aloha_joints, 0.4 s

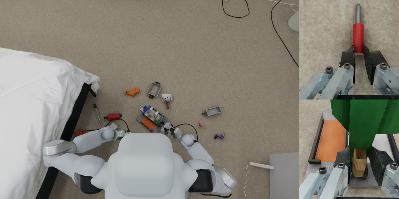R joints -68 56 -5 78 14 11 -20, 357 -86 67, 54 68 -50, 78 -62 -1, 26. L joints 34 -39 53 -87 -13 9 23, 246 132 14, 4 -50 -86, -100 -8 0, 15. Camera 43 -14 1495, 34 0 -94, 1 -100 0
[0.589, -0.672, 0.932, -1.524, -0.223, 0.166, 0.394, 0.14, -1.179, 0.969, -0.082, 1.362, 0.237, 0.199, -0.348, 0.26]

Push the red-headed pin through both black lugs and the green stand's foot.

[0.579, -0.636, 0.928, -1.586, -0.232, 0.195, 0.400, 0.01, -1.179, 0.969, -0.082, 1.362, 0.237, 0.199, -0.348, 0.13]
